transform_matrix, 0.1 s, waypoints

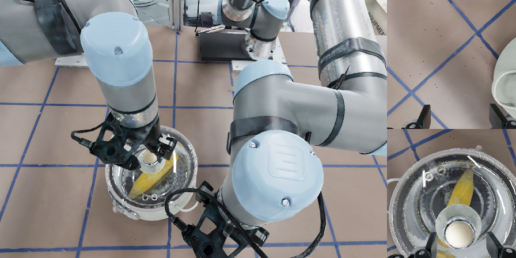R 601 -54 221, 0 0 -100, -39 -92 0, 58. L 747 110 207, 0 0 -100, -65 -76 0, 71. Camera 815 17 707, -50 7 -87, 2 100 6
right matrix: 0.922 -0.387 -0.001 0.601 -0.387 -0.922 0.004 -0.054 -0.003 -0.004 -1.000 0.221; gripper: 0.058
left matrix: 0.757 -0.653 -0.005 0.747 -0.653 -0.757 0.003 0.110 -0.006 0.001 -1.000 0.207; gripper: 0.071

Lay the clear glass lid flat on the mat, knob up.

right matrix: 0.921 -0.388 -0.010 0.601 -0.388 -0.922 0.002 -0.052 -0.010 0.002 -1.000 0.196
left matrix: 0.759 -0.651 -0.002 0.748 -0.651 -0.759 0.007 0.111 -0.005 -0.004 -1.000 0.207; gripper: 0.070
